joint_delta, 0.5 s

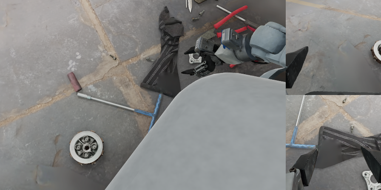R joints -115 46 47 95 25 -3 -29, 255 -417 155, 60 30 -74, 46 -89 2, 67. L joints 115 -74 -29 -123 -10 14 -1, 295 202 237, 80 -14 -58, -16 -99 1, 101. Camera 88 28 1203, 19 -25 -95, -80 -61 0

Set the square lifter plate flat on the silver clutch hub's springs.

R564437462352485558419499
